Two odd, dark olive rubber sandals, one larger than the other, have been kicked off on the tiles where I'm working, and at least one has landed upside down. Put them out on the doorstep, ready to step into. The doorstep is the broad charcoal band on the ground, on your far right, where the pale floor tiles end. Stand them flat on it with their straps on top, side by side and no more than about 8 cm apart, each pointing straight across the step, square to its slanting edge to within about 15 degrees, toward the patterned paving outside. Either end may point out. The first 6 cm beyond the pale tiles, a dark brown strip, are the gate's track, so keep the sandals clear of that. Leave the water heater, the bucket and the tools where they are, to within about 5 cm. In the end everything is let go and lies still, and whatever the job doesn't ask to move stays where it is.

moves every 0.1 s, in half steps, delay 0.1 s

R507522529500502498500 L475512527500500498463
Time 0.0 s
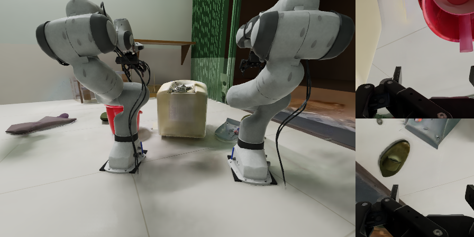C519 R613523516508587549401503512088e577484370 L434527539507588547401501513088e428483389

R516544557498504498500 L449524552498498498463
R528570592493512491500 L419540583493492491465
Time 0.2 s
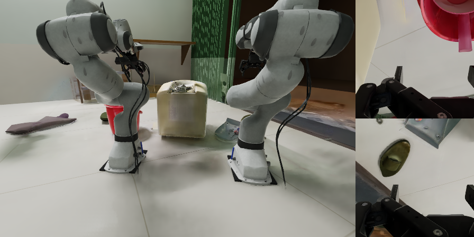C519 R614525519509587549401503513088e578481373 L431528542507588547401502513080e428481391

R533574603490518483500 L414542594490488485474
R536574607487526477500 L406542595485484477484
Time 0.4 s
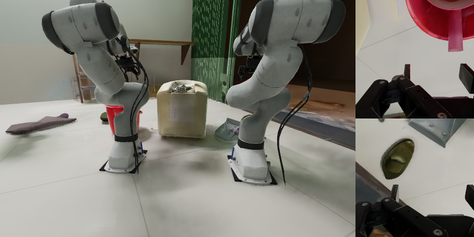C519 R617533529514588545402507517088e578471384 L422533550509589545401506508062e427472402

R537576605489530477500 L407544589481480472493
R543576602494530479500 L402548581480476468500
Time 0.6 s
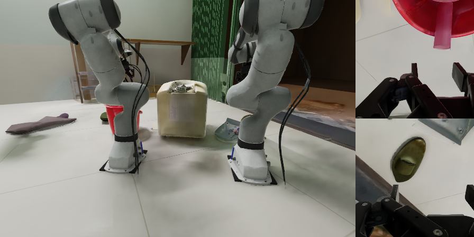C519 R620542539525588539405515526088e576462401 L412538560514591540401515500050e424464416

R543578600498528482500 L399554571482472468500
R551582595503526492500 L395562554486470467500
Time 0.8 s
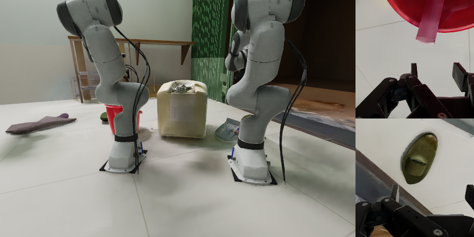C519 R624550549535587534409522536088e576457419 L401544567520591535404526488050e422459432

R552586593510524499500 L394566544488468467500
R559594580517522508500 L390572528494468466500
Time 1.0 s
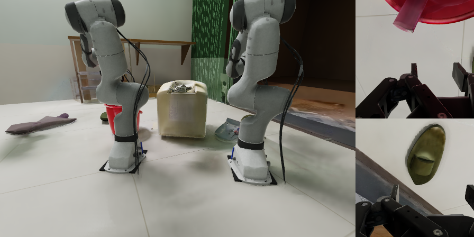C519 R629559559540586532414523545088e581456435 L390551572527590534410536475050e421457446

R558600572522520514500 L391576518501468468500
R557602560522514518500 L396578505508468467500
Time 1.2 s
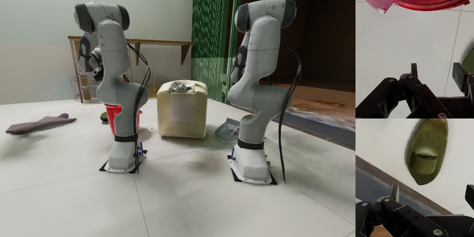C519 R635569566539586534417516553088e591457447 L379558574533587536419546463050e423457460

R554600554520512518500 L397578499512468466500
R547586541513506513500 L396580491518468464500
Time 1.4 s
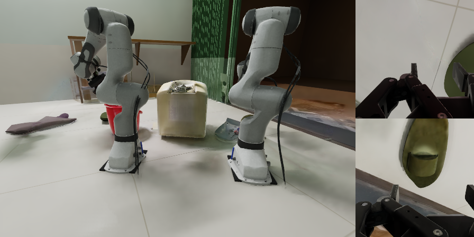C519 R641580572535585539419506559088e602461457 L368567573538582543431556455050e424461475

R540570534507502505500 L394580489524470463500
R518534520 L398580485526476465500
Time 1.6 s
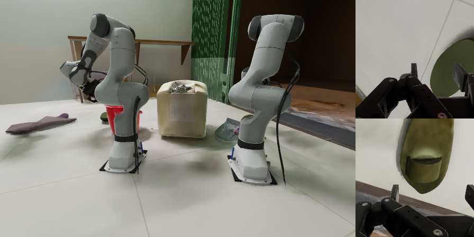C519 R646589575532585541420500560088e611466463 L357576572543573553445568451050e420467488

R503508510 L402580485523480469500
R498492500 L418568489514490480500
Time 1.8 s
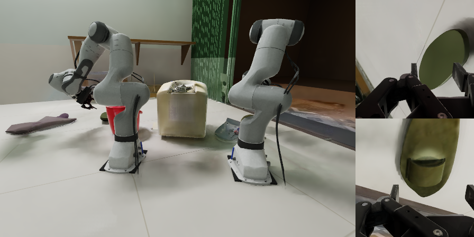C519 R648593577531585542420500560088e613468466 L346584569546562563458578453050e411475497

R500496498 L433556491507496491500
L466524502
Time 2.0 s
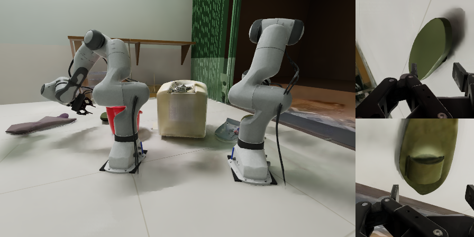C519 R647592578532585542420500560088e613468466 L338592567548557567464582455050e402484501

L490506503
L504496504
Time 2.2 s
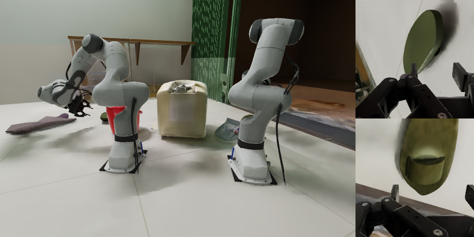C519 R647592577532585542420500561088e613468466 L335594567548556567465583456050e399487502

hold
hold
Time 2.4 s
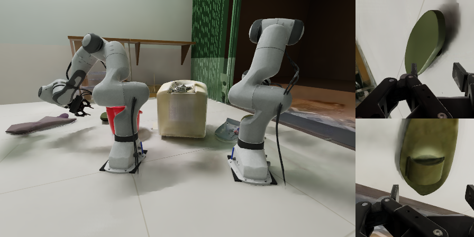C519 R647592577532585542420500561088e613468466 L335594567548556567465583456050e399487502

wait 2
R510534517 L520516502
R522566534 L542532501500502500500
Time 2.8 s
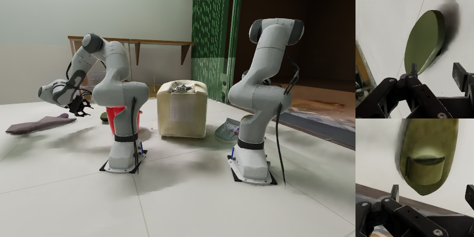C519 R648593578532585542420500561088e614469467 L336594567548556567465583456050e400486502

R529584545 L555544510
R529572543 L548544517
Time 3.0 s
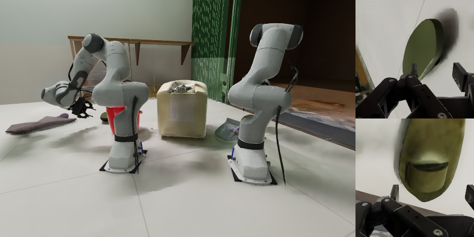C519 R650601581531586541420500561088e617473472 L341598567549556567465583456050e401486503

R524550534 L539536524502500502500
R517546528 L533534527
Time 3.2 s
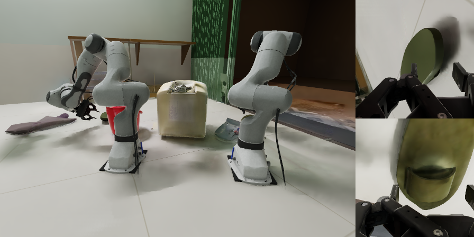C519 R653608585532585541420500561088e621479478 L346602569549556567465583456050e403487504

R515538525 L525530529
R512530521 L521528530
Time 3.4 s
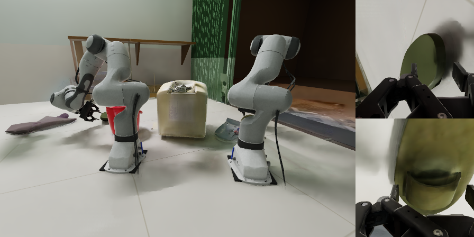C519 R655613587532585541420500561088e623483481 L349605572549556567465583456050e404487506

R507512511502502498460 L517524526
R502502504502502498460 L515520525
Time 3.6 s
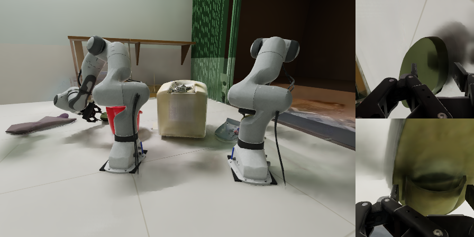C519 R656616589532585541421500561087e624486483 L352608575549556567465583456050e404488507

R500496500502500500460 L510516521
R502500498500500500460 L508514517
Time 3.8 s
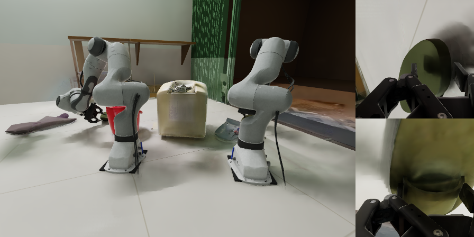C519 R656616589532585542421500561076e624486484 L353610577549556567465583456050e405489508

R500500498500500500460 L503508510500500500460
R500500500500500500460 L500502504500500500460
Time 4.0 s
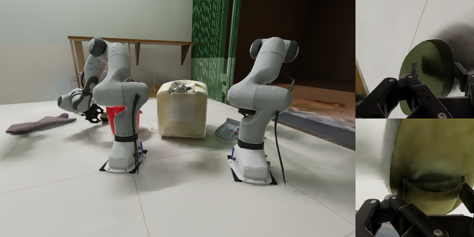C519 R656616589532585542421500561076e624486484 L354611578549556567464583456049e405490509

L498498502500500500460
L498498502500500500462
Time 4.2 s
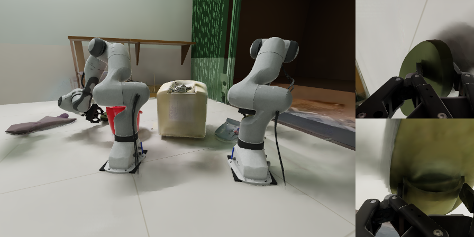C519 R656616589532585542421500561076e624486484 L354611579549556567464583457035e405490509

L500492502500500502468
L500488502500500502469
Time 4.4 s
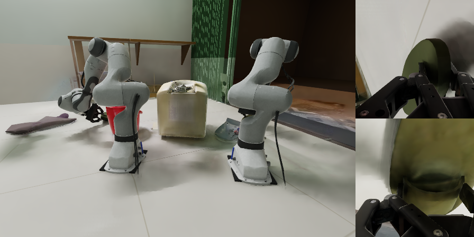C519 R656616589532585542421500561076e624486484 L354610579549556567465583457031e405490509

L502476504498500502470
L502472504498500500473
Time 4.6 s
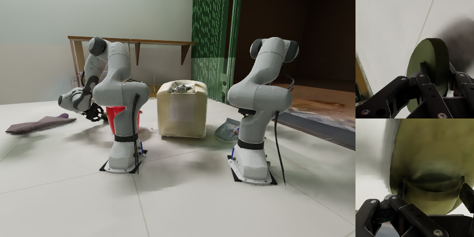C519 R656616589532585542421500561076e624486484 L355608580549555567464583458026e406488508

L502466504498500500475
L502464502498500500478
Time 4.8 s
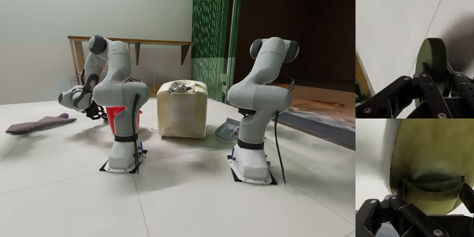C519 R656616589532585542421500561076e624486484 L355605581549555567464583458021e407486507

L500478500498500500480
L502490502500500500480
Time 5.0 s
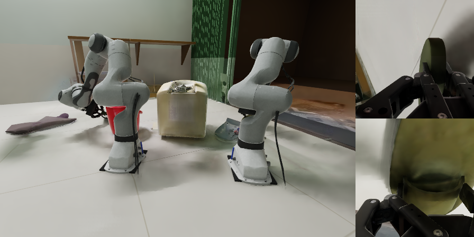C519 R656616589532585542421500561076e624486484 L355601581549556567464583457020e407485505

L502504500500500500480
hold
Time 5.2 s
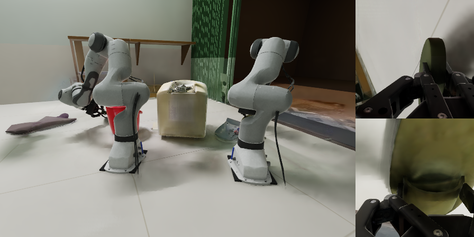C519 R656616589532585542421500561076e624486484 L356601581549556567464583456020e408484505

hold
hold
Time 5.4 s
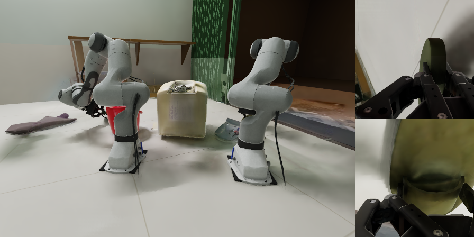C519 R656616589532585542421500561076e624486484 L356601581549556567464583457020e408484505

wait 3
R507464493
R517428486
R553418448498508500490
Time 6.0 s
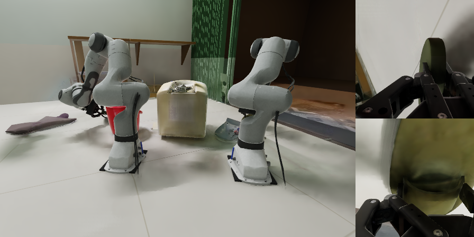C519 R657612589532585542421500561076e624484482 L356601581549556567464583457020e408484505

R580440417494512503490
R596480401492514503490
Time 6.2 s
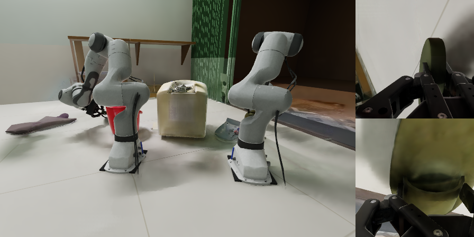C519 R663604583534585540423500564076e623478476 L356601581549556567464583457020e408484505

R598492405494516505490
R592496405494518503490
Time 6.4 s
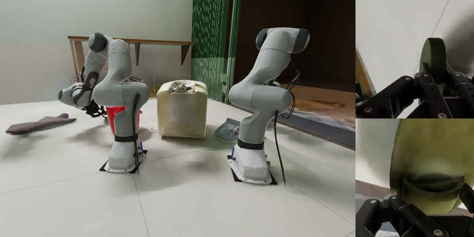C519 R674602573535586536427501568076e625476470 L356601581549556567464583457020e408484505

R592488405494520503490
R592472402496522500490
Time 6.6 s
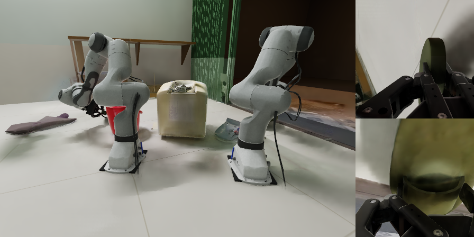C519 R684602563536587532432502573076e626474466 L356601581549556567464583457020e408484505

R586464400496522502490
R582456399498522502490
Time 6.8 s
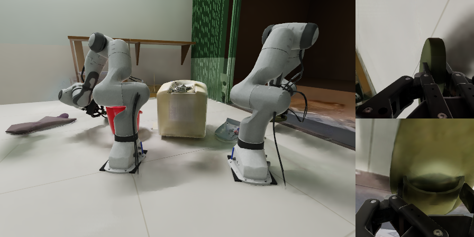C519 R694599552539588528438502579076e627472461 L356601581549556567464583457020e408484505

R580454399498524502490
R577458397500524500490
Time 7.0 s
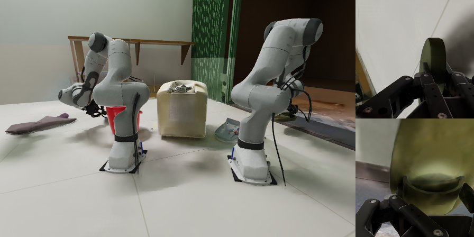C519 R704594542540588524445502584076e626469456 L356601581549556567464583457020e408484505

R575462395500524502490
R577472391500522502490
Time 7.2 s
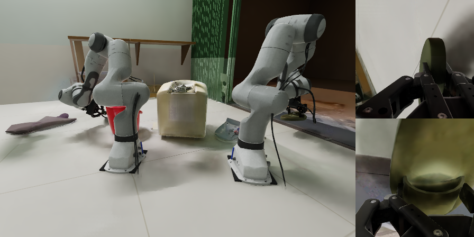C519 R712590531542588520453502588076e625467451 L356601581549556567464583457020e408484505

R579478391500522502490
R577486393502518500490
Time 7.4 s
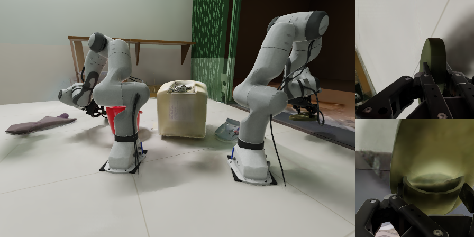C519 R721588519543589517461502592076e624466448 L356601581549556567464583457020e408484505

R579488391502514500490
R581492391502508500490
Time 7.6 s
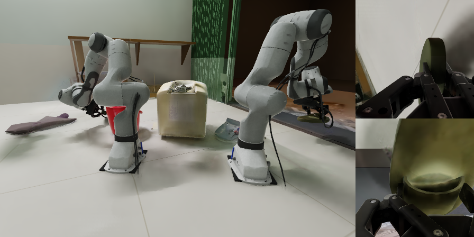C519 R729586507544588514467501594076e625466445 L356601581549556567464583457020e408484505

R579496397500504500490
R569498414
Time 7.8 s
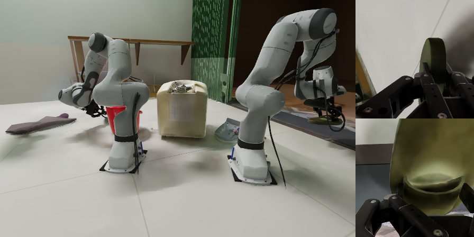C519 R737586495545588513470501595076e627466441 L356601581549556567464583457020e408484505

R560498425
R530496463
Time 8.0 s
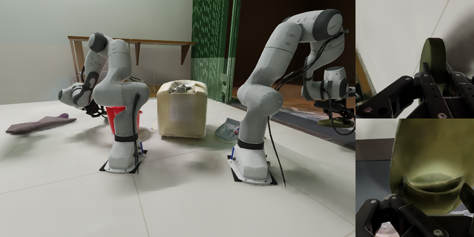C519 R744586486545588513470502595076e630468438 L356601581549556567464583457020e408484505

R507498491
R493498511
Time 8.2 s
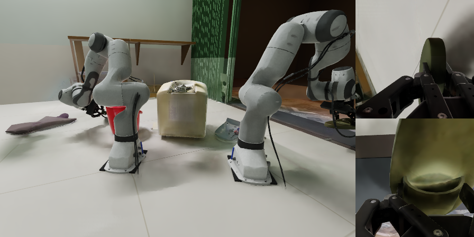C519 R747586482545588513470501595076e632468436 L356601581549556567464583457020e408484505

R496496502
R502496496
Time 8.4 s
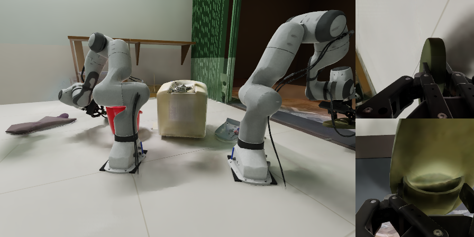C519 R747586484545588513470501595076e632468436 L356601581549556567464583457020e408484505

hold
hold
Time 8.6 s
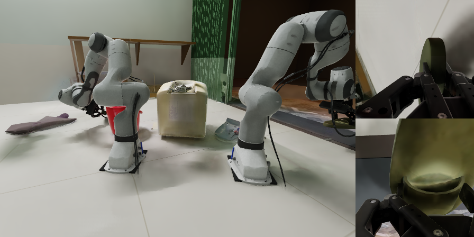C519 R747585483545588513470501595076e631468436 L356601581549556567464583457020e408484505

hold
hold
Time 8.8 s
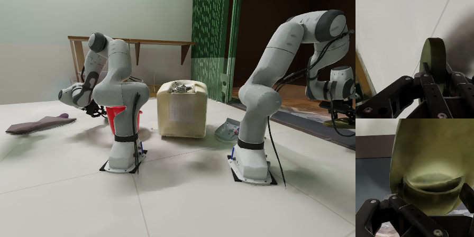C519 R747585483545588513470501595076e631468436 L356601581549556567464583457020e408484505

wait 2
R536516514
R573530528502500498490
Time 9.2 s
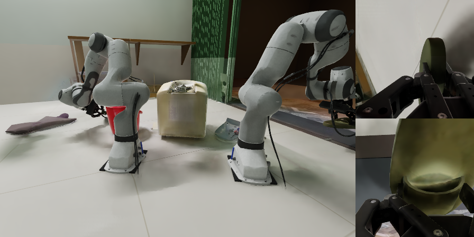C519 R747585483545588513470501595076e633469437 L356601581549556567464583457020e408484505

R611548544502500496490
R622552545501500494490
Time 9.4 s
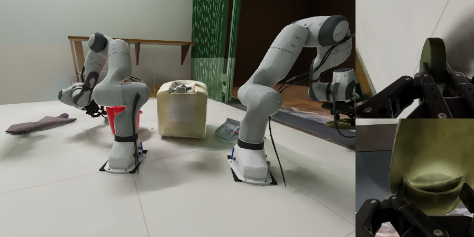C519 R756589487546588514470501595076e639474438 L356601581549556567464583457020e408484505

R622546545501500494490
R618544546
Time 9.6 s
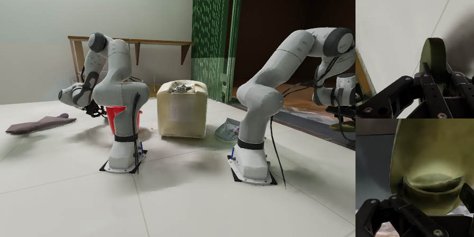C519 R768594492548587515470501595076e648483441 L356601581549556567464583457020e408484505

R605542539502502498490
R596538536502502498490
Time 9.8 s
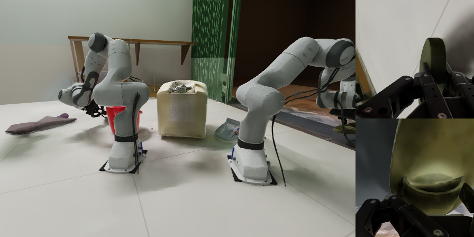C519 R779599496548586515470500595076e655493444 L356601581549556567464583457020e408484505

R576542530502500496490
R565550521
